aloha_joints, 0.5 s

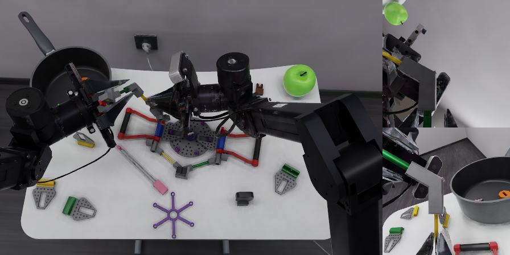R joints 27 127 72 35 -61 0, 394 57 162, 2 99 -17, 94 -8 -33, 3. L joints -13 95 35 54 41 -141, 388 101 224, 58 -81 -11, 72 45 53, 21. Camera 19 -13 841, 42 -2 -91, 0 -100 2
[-0.222, 1.654, 0.614, 0.935, 0.717, -2.453, 0.24, 0.465, 2.211, 1.249, 0.613, -1.061, -0.006, 0.03]

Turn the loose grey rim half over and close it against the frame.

[-0.183, 1.605, 0.570, 0.887, 0.747, -2.437, 0.23, 0.466, 2.207, 1.244, 0.619, -1.080, -0.007, 0.00]
